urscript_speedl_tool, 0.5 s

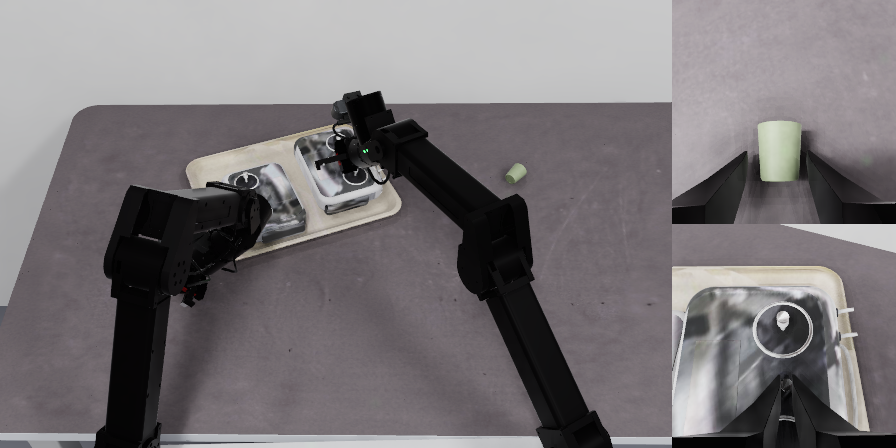R 29 875 992, -27 69 67, 93 0 37, 8. L -270 964 767, -66 74 11, 15 -1 99, 41. Camera 979, 0 73 68, 100 0 0

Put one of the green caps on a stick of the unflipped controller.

speedl(in_tool([0.000, 0.000, 0.000, 0.00, 0.00, 0.00]), a=5) # right
rq_move(255) # right
speedl(in_tool([-0.001, 0.000, 0.001, 0.00, 0.00, 0.00]), a=5) # left
rq_move(139) # left
